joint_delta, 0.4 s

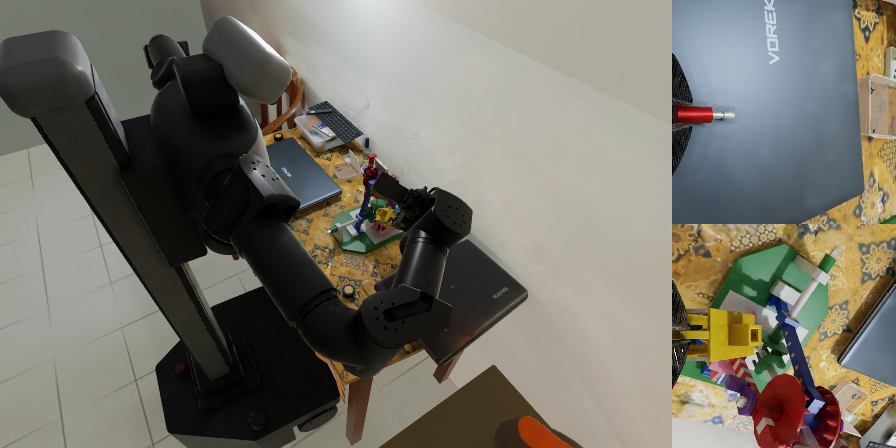R joints -53 -76 62 -121 -11 -3 53, 402 -152 204, 16 62 -77, 78 40 48, 6. L joints 47 88 -44 -137 48 -30 59, 181 283 41, 71 -1 -71, -2 -100 0, 11. Camera -62 -707 959, 30 60 -74, 89 -45 0

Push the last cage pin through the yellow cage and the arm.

R500500500500500500500494 L517723431355439364639489
